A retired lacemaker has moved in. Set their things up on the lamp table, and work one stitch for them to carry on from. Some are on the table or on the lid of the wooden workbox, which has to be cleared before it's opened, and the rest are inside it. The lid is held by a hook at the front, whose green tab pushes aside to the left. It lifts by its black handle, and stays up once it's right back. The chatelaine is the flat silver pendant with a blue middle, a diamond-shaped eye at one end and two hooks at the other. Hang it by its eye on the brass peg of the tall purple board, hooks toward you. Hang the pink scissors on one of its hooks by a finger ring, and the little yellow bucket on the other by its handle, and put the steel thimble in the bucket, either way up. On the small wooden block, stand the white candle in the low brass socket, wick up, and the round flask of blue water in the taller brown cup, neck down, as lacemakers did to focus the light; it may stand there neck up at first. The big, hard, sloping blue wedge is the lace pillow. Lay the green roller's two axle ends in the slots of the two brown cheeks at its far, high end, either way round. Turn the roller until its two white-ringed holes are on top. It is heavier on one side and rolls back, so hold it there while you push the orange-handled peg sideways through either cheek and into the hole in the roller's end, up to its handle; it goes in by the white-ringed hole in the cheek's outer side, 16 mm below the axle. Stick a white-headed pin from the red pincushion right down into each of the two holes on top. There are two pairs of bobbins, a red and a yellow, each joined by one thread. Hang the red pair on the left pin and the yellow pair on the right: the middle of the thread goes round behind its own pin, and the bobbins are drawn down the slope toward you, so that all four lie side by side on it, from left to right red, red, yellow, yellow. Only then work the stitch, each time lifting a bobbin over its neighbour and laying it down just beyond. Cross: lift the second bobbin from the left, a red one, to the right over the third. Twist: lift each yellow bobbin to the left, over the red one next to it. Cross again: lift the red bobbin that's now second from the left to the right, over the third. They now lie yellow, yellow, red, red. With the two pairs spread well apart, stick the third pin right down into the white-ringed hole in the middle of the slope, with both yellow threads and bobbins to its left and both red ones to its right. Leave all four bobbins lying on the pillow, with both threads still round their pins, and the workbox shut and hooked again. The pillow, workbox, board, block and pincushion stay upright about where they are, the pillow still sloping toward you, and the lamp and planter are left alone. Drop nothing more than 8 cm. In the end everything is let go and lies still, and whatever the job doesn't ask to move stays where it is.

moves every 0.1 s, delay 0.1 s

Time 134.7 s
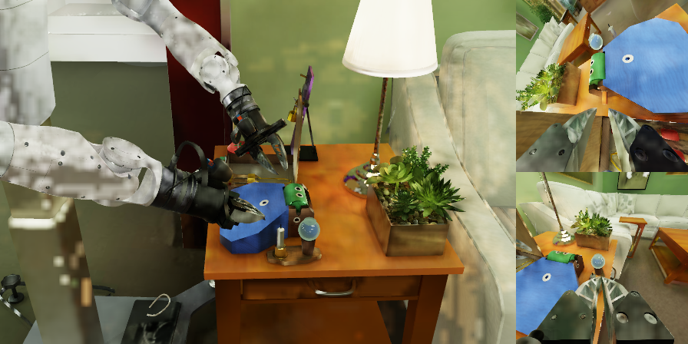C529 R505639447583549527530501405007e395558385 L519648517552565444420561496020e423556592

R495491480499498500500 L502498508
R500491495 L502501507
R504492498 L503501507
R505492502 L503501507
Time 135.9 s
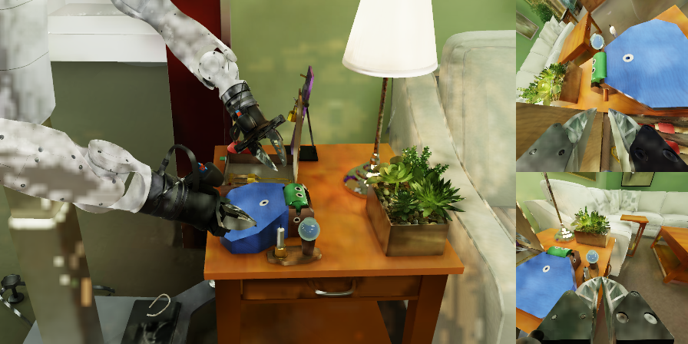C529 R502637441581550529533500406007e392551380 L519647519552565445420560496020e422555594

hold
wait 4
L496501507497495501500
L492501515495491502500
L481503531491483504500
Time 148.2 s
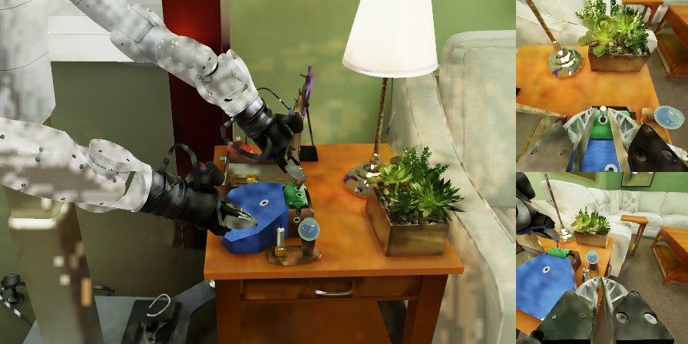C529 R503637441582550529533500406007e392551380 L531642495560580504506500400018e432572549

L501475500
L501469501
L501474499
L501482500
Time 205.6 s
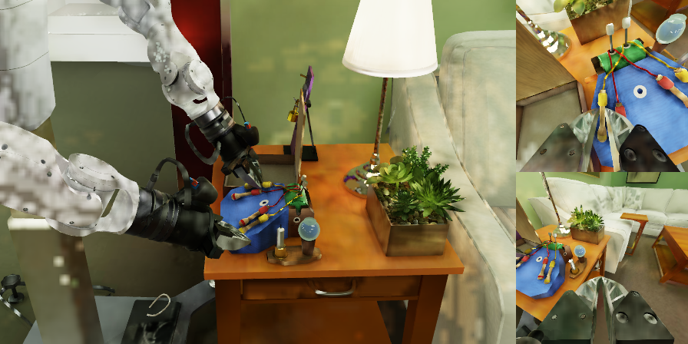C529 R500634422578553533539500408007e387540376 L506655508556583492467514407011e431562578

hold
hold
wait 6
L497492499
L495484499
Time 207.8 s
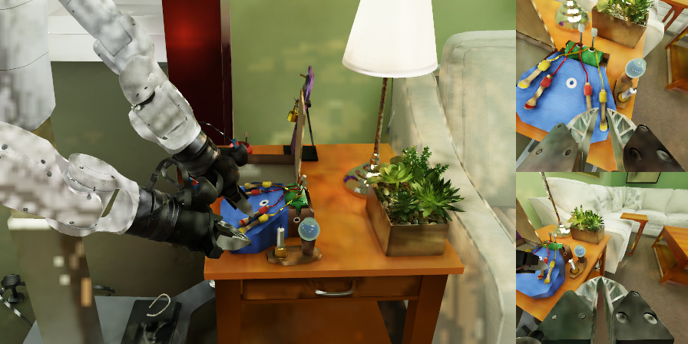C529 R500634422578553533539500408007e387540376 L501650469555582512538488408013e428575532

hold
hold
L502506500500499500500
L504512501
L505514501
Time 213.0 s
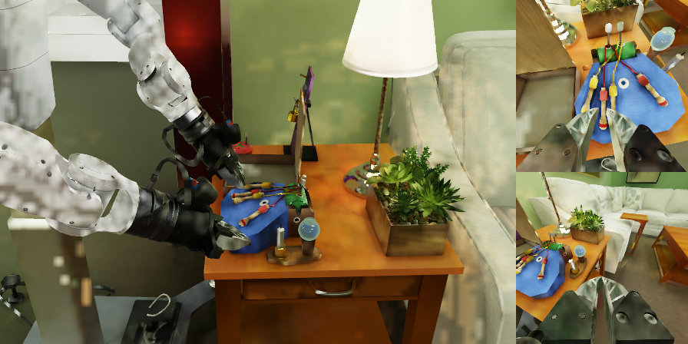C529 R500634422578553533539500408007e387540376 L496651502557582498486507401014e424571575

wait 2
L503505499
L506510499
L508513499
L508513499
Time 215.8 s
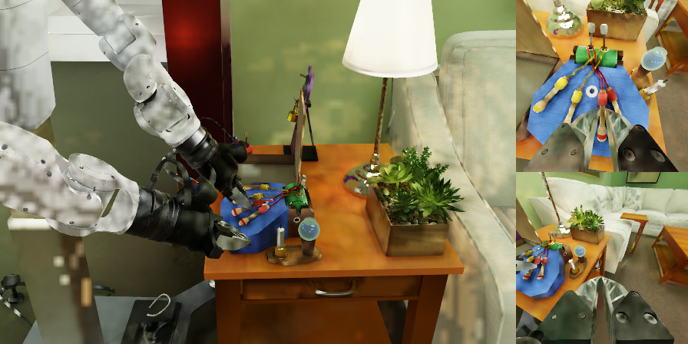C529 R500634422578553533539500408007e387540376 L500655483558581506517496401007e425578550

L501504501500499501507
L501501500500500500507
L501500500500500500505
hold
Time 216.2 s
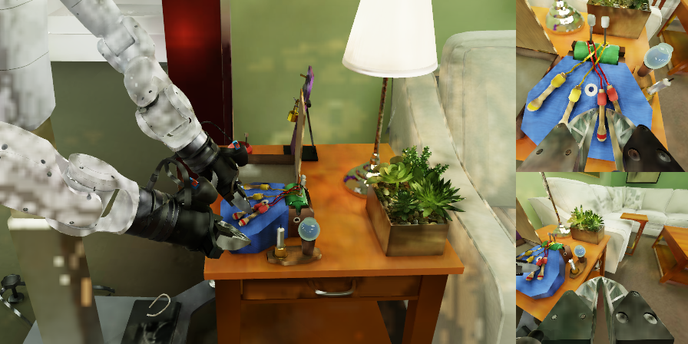C529 R500634422578553533539500408007e387540376 L501657483557582507518495402013e424579548

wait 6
L497492499
L494484499
L492479507501505498508
L491478516503509496508
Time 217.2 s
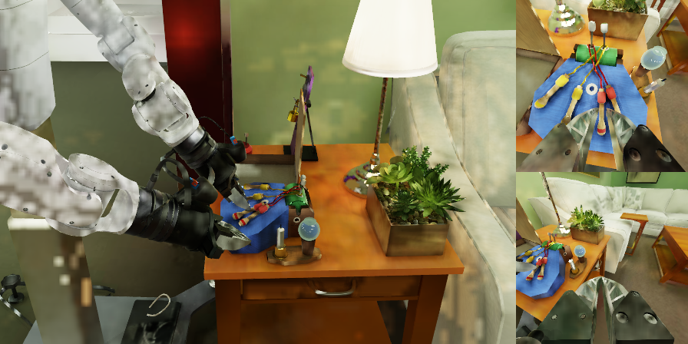C529 R500634422578553533539500408007e387540376 L499653483557582506516496401015e424579550

L492485518504508496508
L492492511503507498505
L495498506502504499500
L499500503
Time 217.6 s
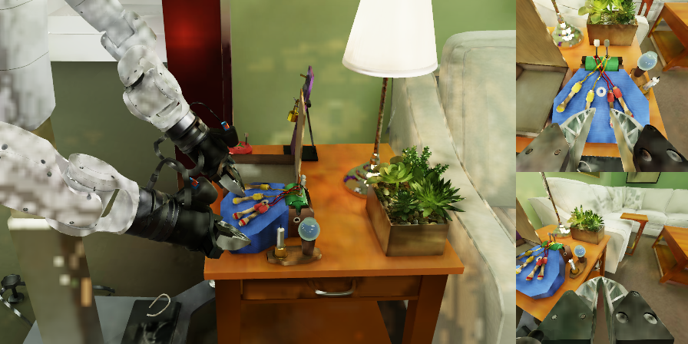C529 R500634422578553533539500408007e387540376 L496647489561579504506500400024e424578559

hold
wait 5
L499501511
L499501520500500499500
L498501540500501497500
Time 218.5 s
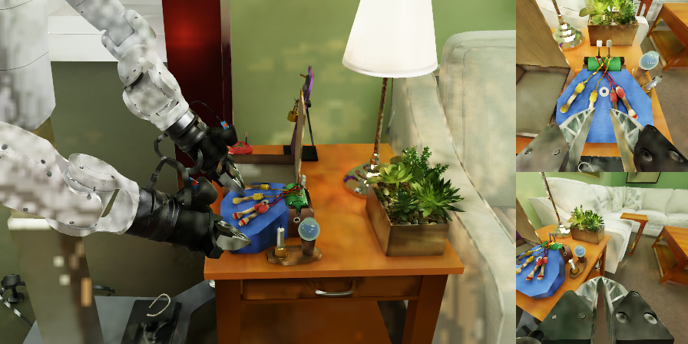C529 R500634422578553533539500408007e387540376 L496647492562578504506500400025e423577563

L497501554500502496500
L495502566500501496500
L495501565500501496500e468485554
L495502567500502496500e465481551
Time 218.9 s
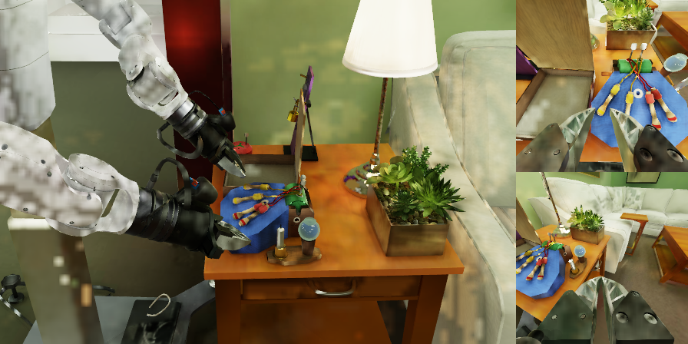C529 R500634422578553533539500408007e387540376 L496647513567574502503500400025e415572582

L494503567500501496500
L495501569500501495500
L495501567500501496500
L496501570501501496500
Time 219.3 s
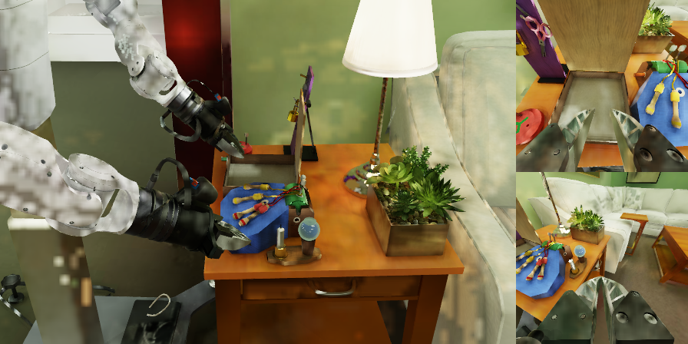C529 R500634422578553533539500408007e387540376 L494648540572570499500499400025e403562601

L497501568501501495500
L496502570501501495500e475471521
L495503569501501496500e477473516
L496503561502500497500
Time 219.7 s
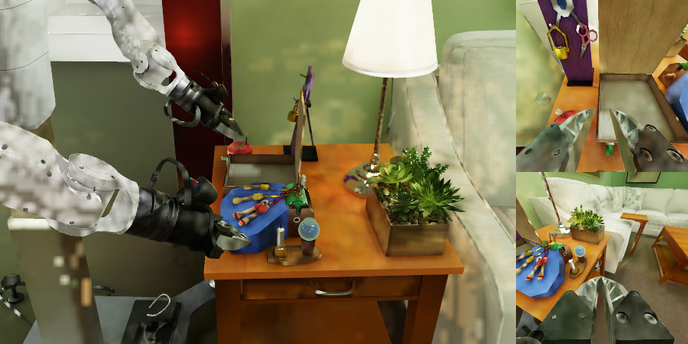C529 R500634422578553533539500408007e387540376 L493648566576564497497498400025e394549611

L497502550502500497500
L498501532
L498501523
L500500509
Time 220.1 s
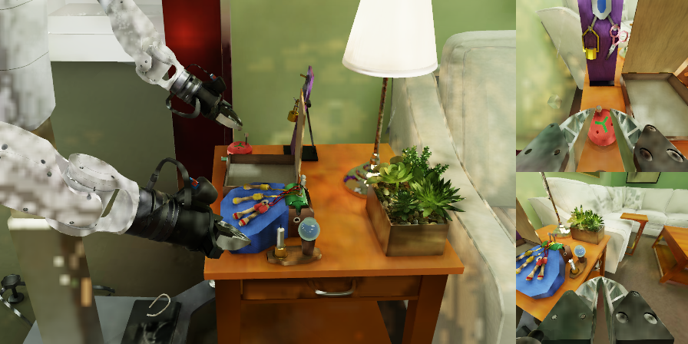C529 R500634422578553533539500408007e387540376 L492649583579562498497500400025e390542614

L500500504
hold
hold
L505506500
L510512500
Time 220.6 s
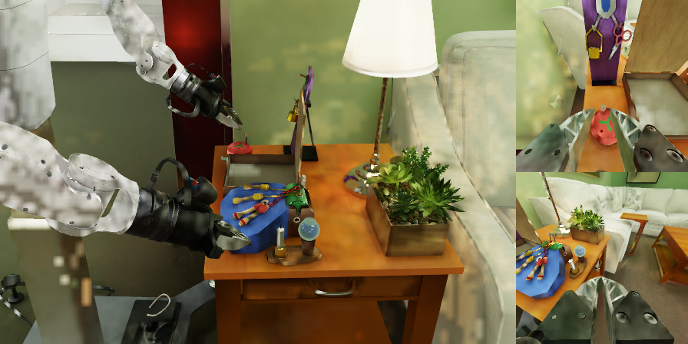C529 R500634422578553533539500408007e387540376 L492649585578562498497500400025e390542614

L514516498
L515517499
L510511499
L506505500
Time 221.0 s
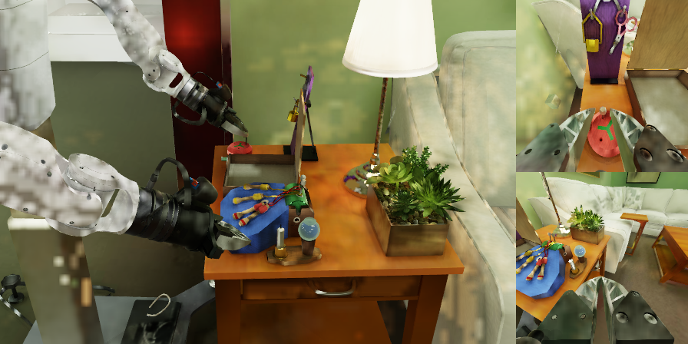C529 R500634422578553533539500408007e387540376 L496655585578562498497500400025e392548611

L503502499500500499481
L502501499499500499481
L501500499499500500491
L500500499500500500495
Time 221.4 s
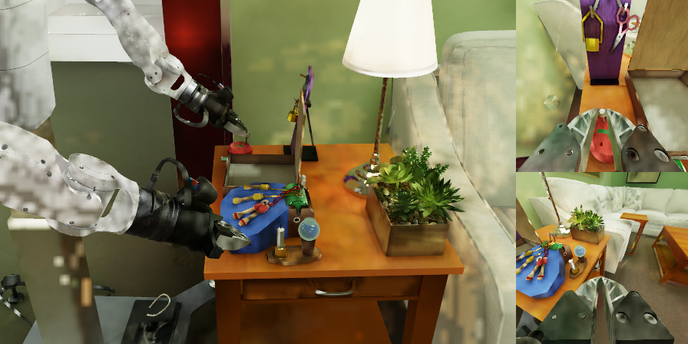C529 R500634422578553533539500408007e387540376 L497656585579561498497500400011e392550611

L500500499500500500495
L500500499500500500495
hold
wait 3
L500494499
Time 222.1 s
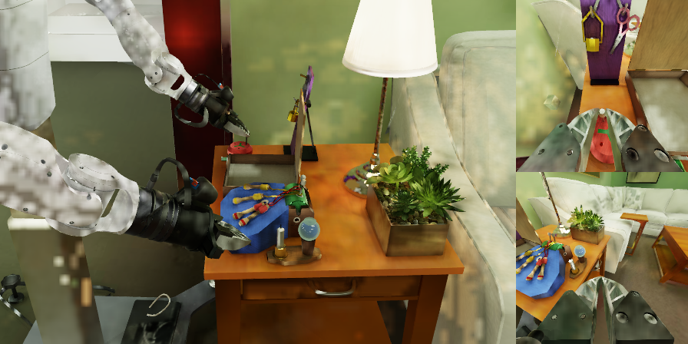C529 R500634422578553533539500408007e387540376 L497656585579561498497500400011e392549611

L500488499
L501481502
L502477502
L504471486
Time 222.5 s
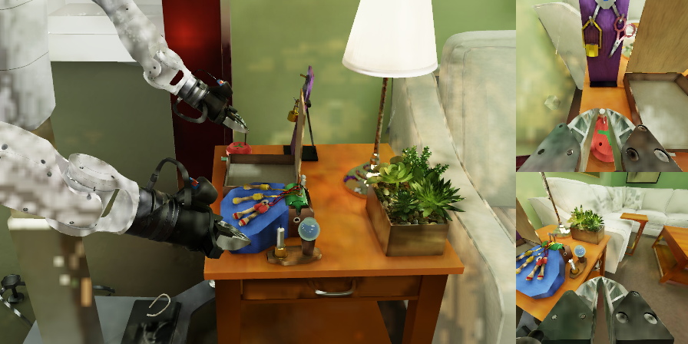C529 R500634422578553533539500408007e387540376 L496652584579562497497500400011e392547612

L506467470
L509473448499499499490
L510482440
L510487430499500498490
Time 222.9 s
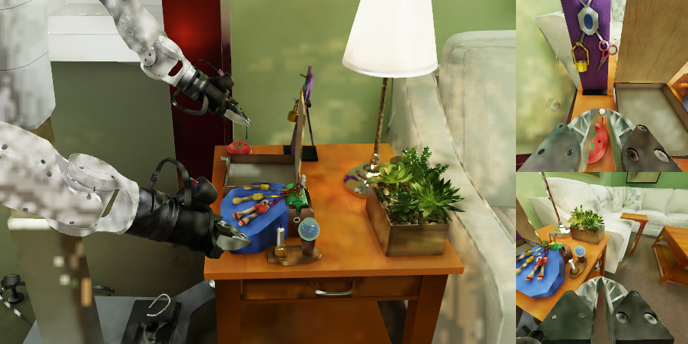C529 R500634422578553533539500408007e387540376 L498642571578562500499501400011e393547611

L511489433499499498490e512542476
L510491432499499498490e512546470
L509492434
L508493434499498499490
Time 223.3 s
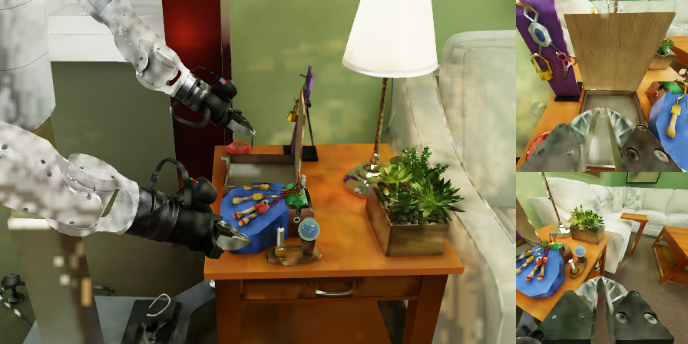C529 R500634422578553533539500408007e387540376 L502639544580560501501501400011e399562601

L510491435
L510492433499499499490
L510493435e516532445
L509497436500499499490e513528441
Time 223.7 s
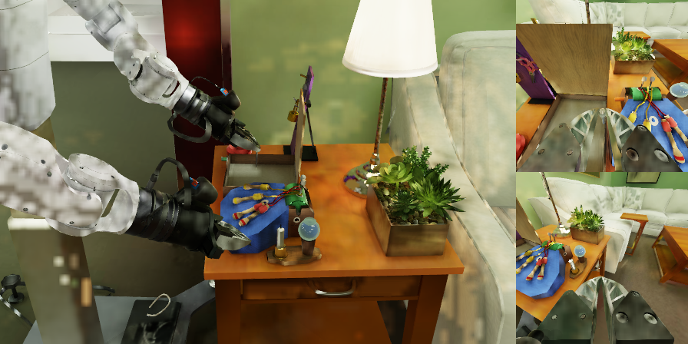C529 R500634422578553533539500408007e387540376 L506636518580560503503501400011e407576583

L509502440500497499490
L508508450
L506510459
L504512478
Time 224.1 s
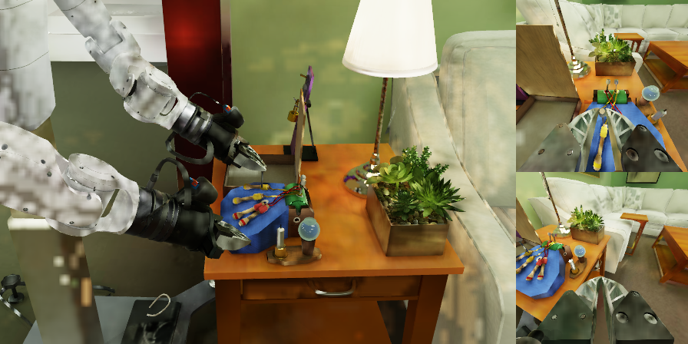C529 R500634422578553533539500408007e387540376 L508637495581559504505500400011e412584562

L503510489e497505483
L502506498e495504492
L500504501
L501501502
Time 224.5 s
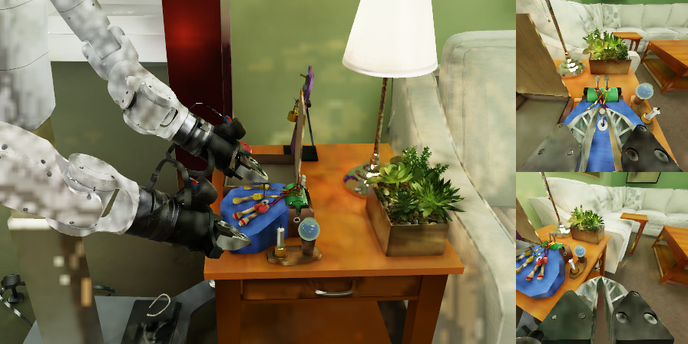C529 R500634422578553533539500408007e387540376 L509640490581559504505500400011e412586556

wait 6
L500501500500499499490
L500503500501499499490
L498505498502500500490
L499506498503500499490
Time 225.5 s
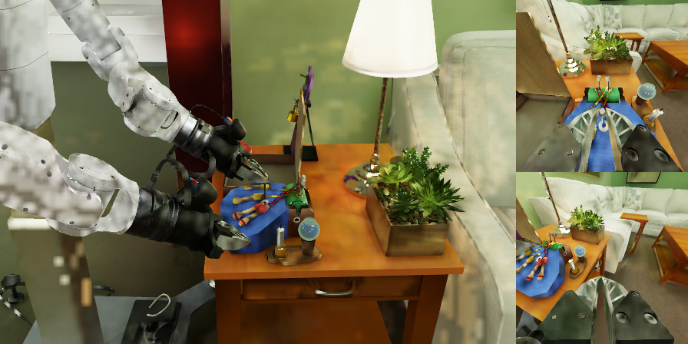C529 R500634422578553533539500408007e387540376 L510641490581558506506502400011e412586555

L500506499
L500507500
L500504500
L500504499
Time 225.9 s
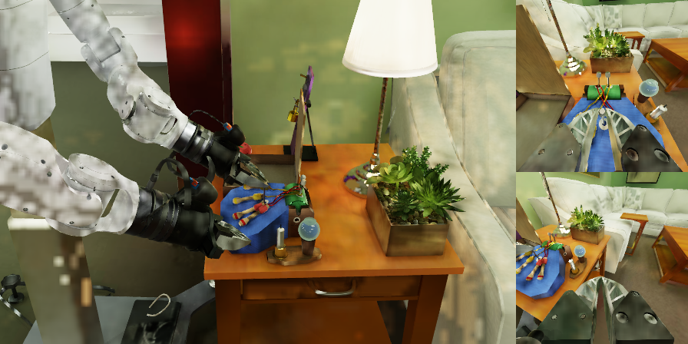C529 R500634422578553533539500408007e387540376 L509643490582557507506504400011e412586554

L500506499
L499505499
L499505501
L499506500
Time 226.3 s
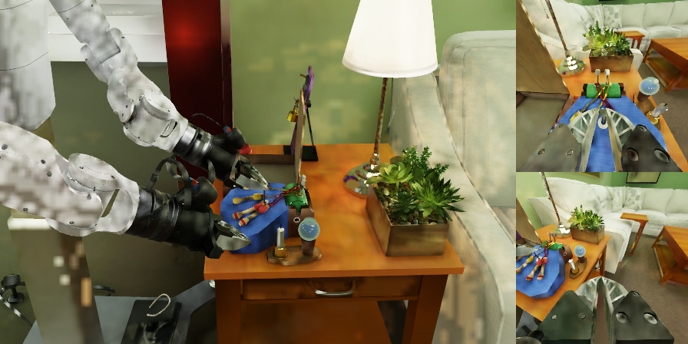C529 R500634422578553533539500408007e387540376 L509645490582557507506504400011e411586553

L499506500
L499506500
L499507500
L499505500
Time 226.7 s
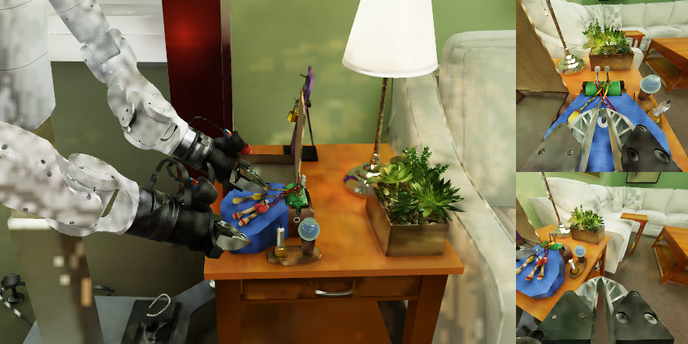C529 R500634422578553533539500408007e387540376 L509647490582557507506504400011e411586553

L499503500
L499503500
L499503500
L499503500
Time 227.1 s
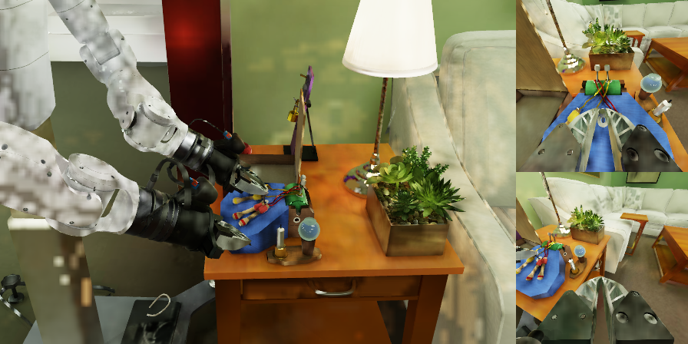C529 R500634422578553533539500408007e387540376 L509648490582557507506504400011e411586552

L500500500
hold
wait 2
L500500500500500500514
L500500500500500500508
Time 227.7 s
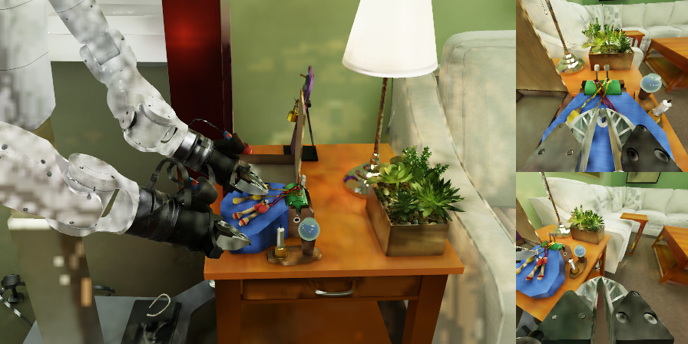C529 R500634422578553533539500408007e387540376 L509648490582557507506504400012e411586552

L500500500500500500505
hold
hold
hold
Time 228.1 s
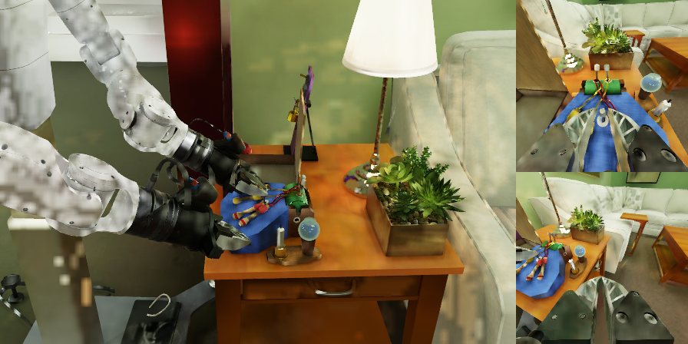C529 R500634422578553533539500408007e387540376 L509648490582557507506504400018e411586552

hold
L499493500
L497486500
L494477499
L491472499
L491479498
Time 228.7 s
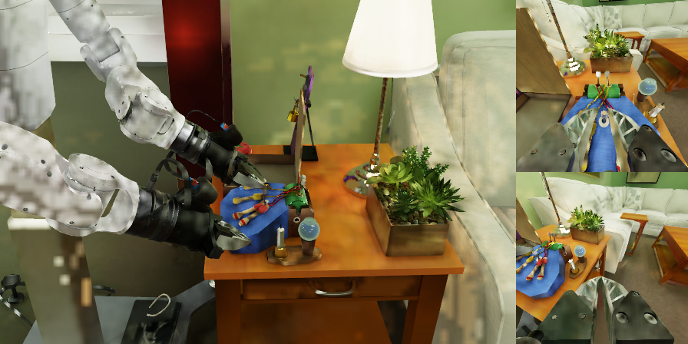C529 R500634422578553533539500408007e387540376 L508641490582557507506504400018e411586554

L493487498e490504500
L496495500e491504499
L497499499
hold
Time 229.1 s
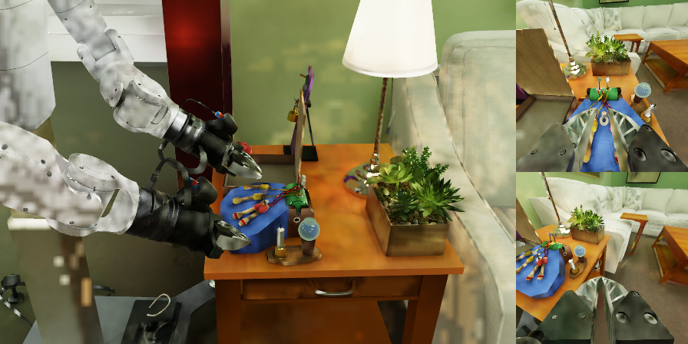C529 R500634422578553533539500408007e387540376 L506636490582557507506504400018e409587555

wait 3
L504496506500500502500
L507492513500501503500
L518481532499501507506
L524474543499501510506
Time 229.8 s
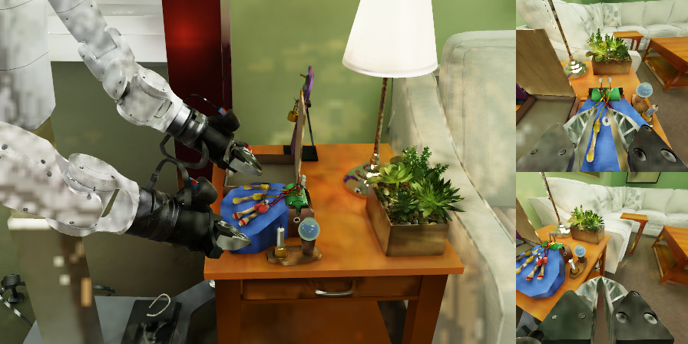C529 R500634422578553533539500408007e387540376 L506635493579562506504504400019e409586558

L533464552499500510509e509489523
L532464552498501511506e511488519
L533463555498500511509
L533463555499500510506
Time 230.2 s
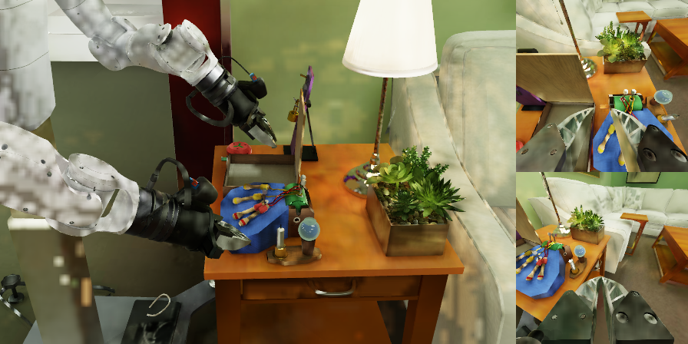C529 R500634422578553533539500408007e387540376 L516625512566575502500503400030e414581567

L533464554499500510508
L532465554499500511506e534462524
L528469547499500509507e533456528
L526472543501500506500
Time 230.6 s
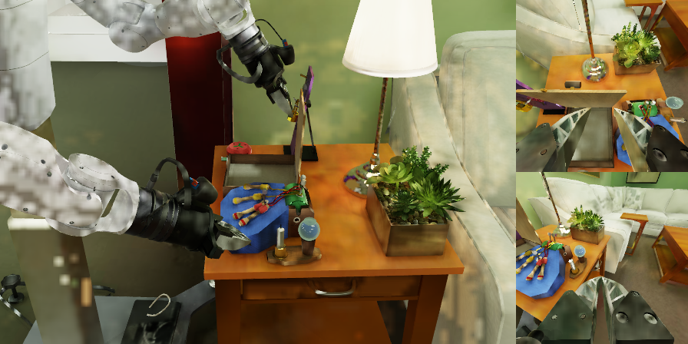C529 R500634422578553533539500408007e387540376 L526613531552585498497500400040e425571574

L516483526501500505500
L511488520501500503500e512471515
L505495509e506483509
L503498507
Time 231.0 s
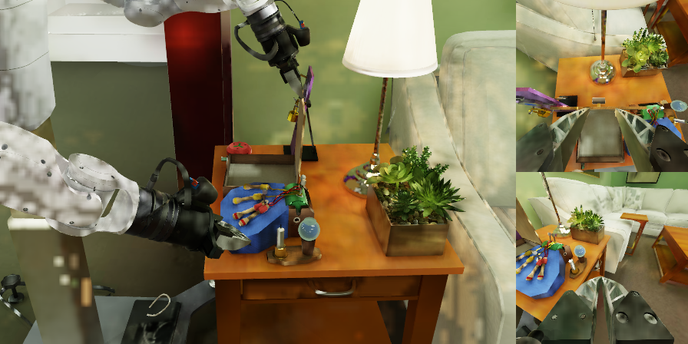C529 R500634422578553533539500408007e387540376 L532607540546589498496499400043e432558581

hold
hold
hold
L506505501
L512511501
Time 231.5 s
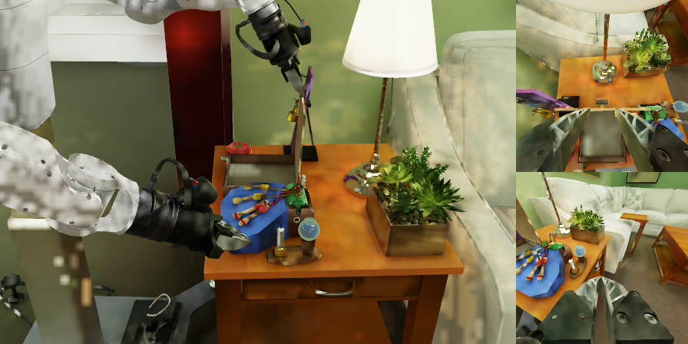C529 R500634422578553533539500408007e387540376 L532607541546589498496500400043e432556582

L512517499
L511519499e507491498
L505515499e506487503
L503507504
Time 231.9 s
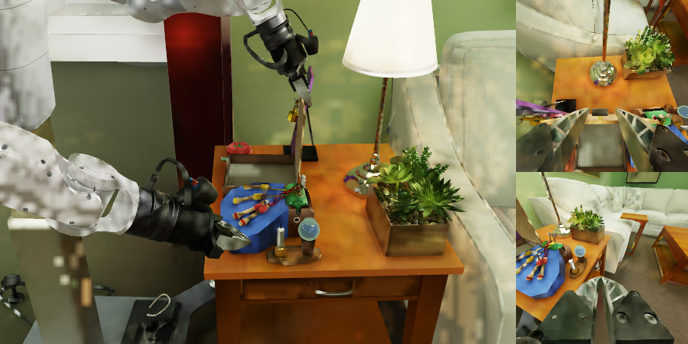C529 R500634422578553533539500408007e387540376 L537613540546589497496499400043e434555580

L501502502501499500476
L501500501501499500476
L500500498500500500486
L500500499500500500494
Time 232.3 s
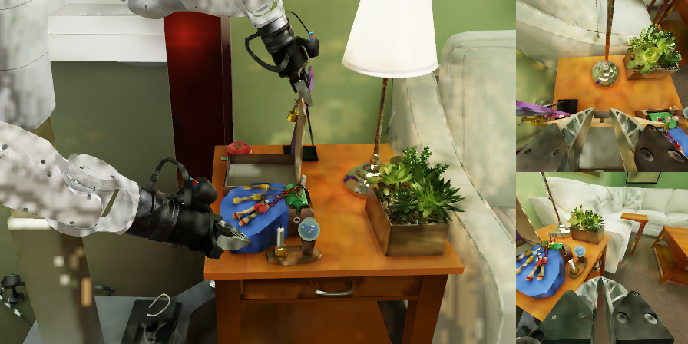C529 R500634422578553533539500408007e387540376 L537614541546589499497500400026e435553581

L500500499500500500494
L500500499500500500494
L500500499500500500504
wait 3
L490500500
L481499500500500499500
L467501501500501498500
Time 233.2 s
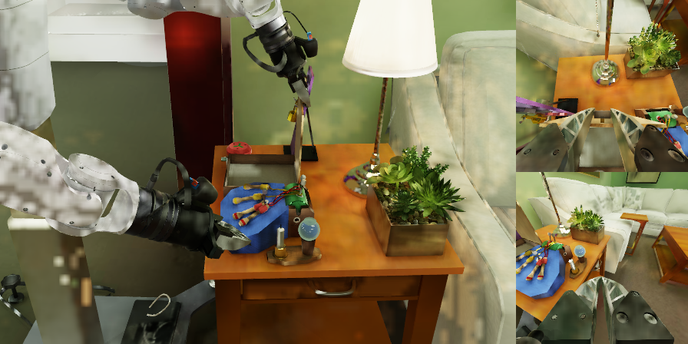C529 R500634422578553533539500408007e387540376 L535614541546589499498500400026e433554583

L456502502500501498500e472495536
L452508503500501498500e470492537
L453512503500501497500
L453518503
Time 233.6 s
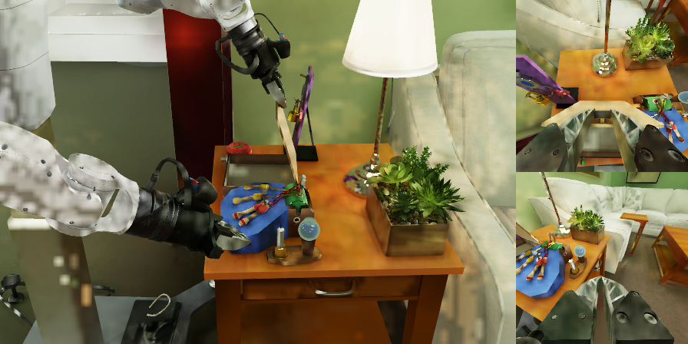C529 R500634422578553533539500408007e387540376 L519615542550587498498500400026e423553594

L454522503501501499500
L457527502501501498500
L458531502
L459537502500500500500
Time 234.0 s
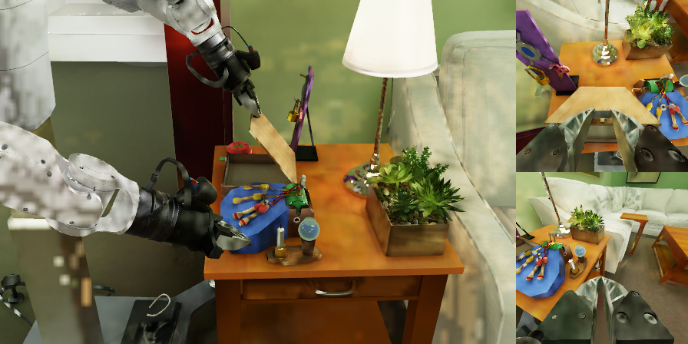C529 R500634422578553533539500408007e387540376 L503623542553585498497500400026e412554602

L462540503500500499500
L466543503
L469546503500501500500
L476546503500500499500e483515497
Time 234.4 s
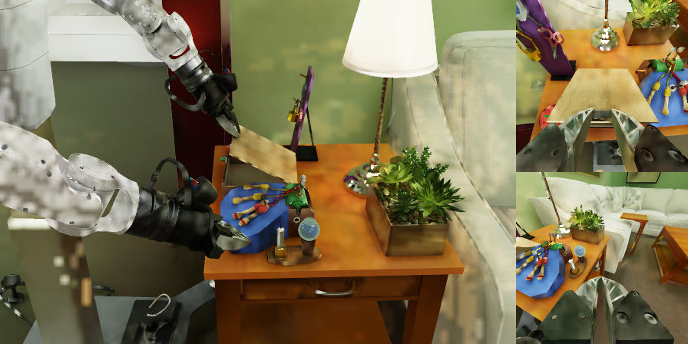C529 R500634422578553533539500408007e387540376 L491638542556583498497500400026e403555605

L479546503e486518494
L486537502501500500500
L491527502
L494518502
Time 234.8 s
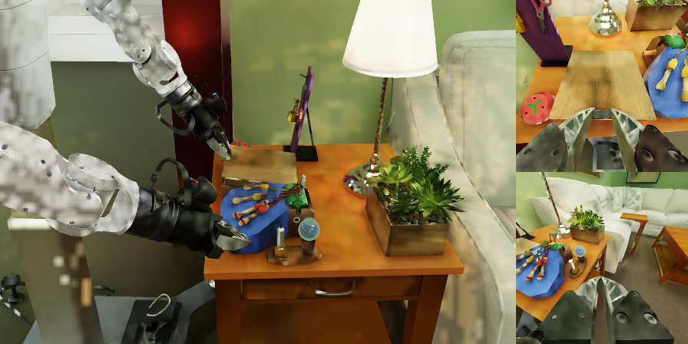C529 R500634422578553533539500408007e387540376 L485653543558582498497500400026e399561603

L495514502
L497508501
L497504501
L498502501
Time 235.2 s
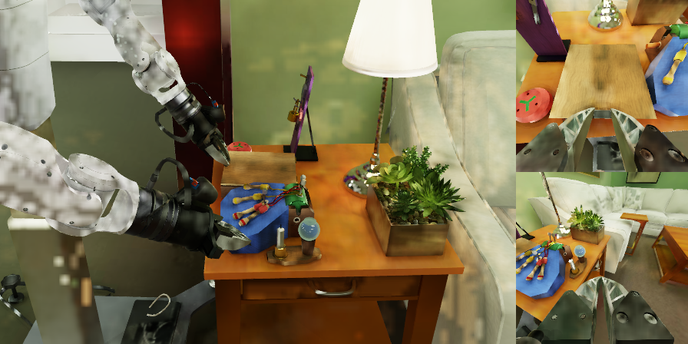C529 R500634422578553533539500408007e387540376 L484657543558582498497500400026e399562602

L498502501
L498502501
L498501501
L498501501
L498501501
L498501501
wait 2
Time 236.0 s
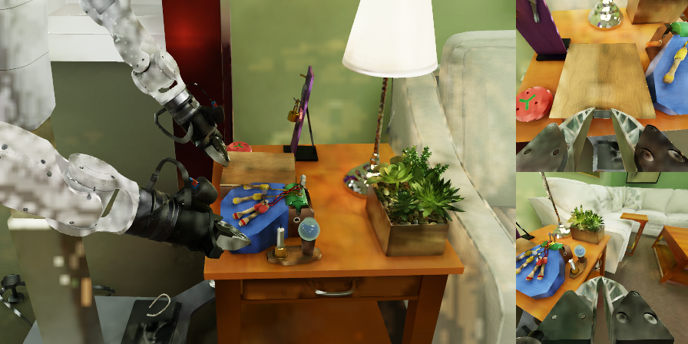C529 R500634422578553533539500408007e387540376 L484657543557582498497500400026e399562602

hold
L500500501500500500517
L500500501500500500517
L501500500500500500511
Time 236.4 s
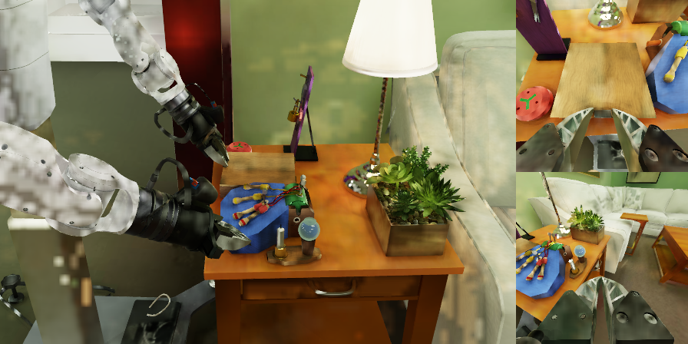C529 R500634422578553533539500408007e387540376 L483657543557582498497500400036e399562602

hold
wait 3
L498490500
L494482501
L486479514
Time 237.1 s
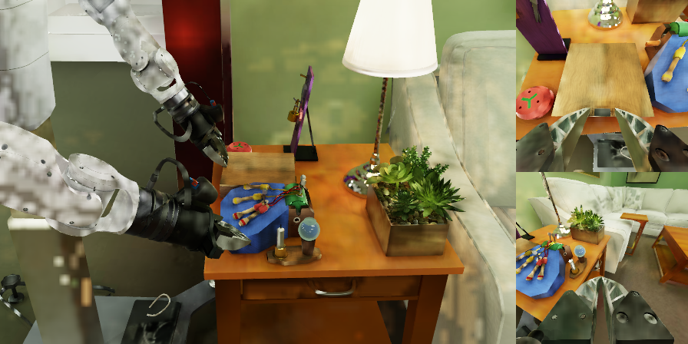C529 R500634422578553533539500408007e387540376 L483655543557582498497500400042e398560603

L478482526500500501500
L479498536500499504486
L485510537500499507486
L491512530501499506488
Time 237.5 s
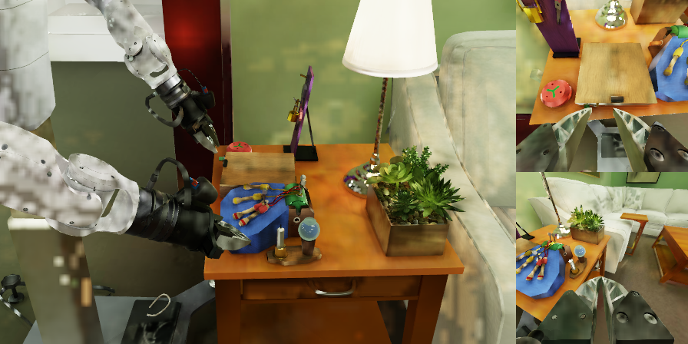C529 R500634422578553533539500408007e387540376 L475652553554584497497499400033e394551610

L495508522501500503495
L497504509
L498502506
hold
